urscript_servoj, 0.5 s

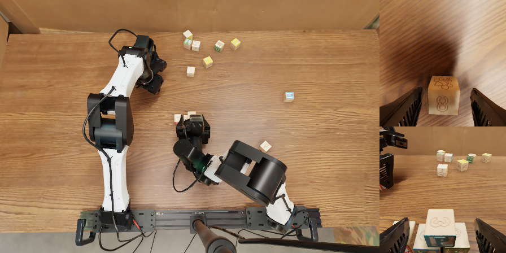R joints 56 120 41 52 54 22, 345 22 54, 97 1 -25, 1 -100 0, 72. L joints -7 138 114 -60 2 21, 488 178 24, 11 -7 -99, -50 -87 0, 52. Camera 26 37 893, 32 -1 -95, -1 -100 0
servoj([0.9797, 2.0948, 0.7090, 0.9081, 0.9374, 0.3866]) # right
rq_move(67) # right
servoj([-0.1266, 2.4022, 1.9847, -1.0418, 0.0414, 0.3714]) # left
rq_move(120) # left

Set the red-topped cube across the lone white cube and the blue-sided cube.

servoj([0.8460, 1.8831, 0.6574, 0.9163, 0.9817, 0.4053]) # right
rq_move(65) # right
servoj([-0.1257, 2.4055, 1.9847, -1.0397, 0.0414, 0.3714]) # left
rq_move(167) # left
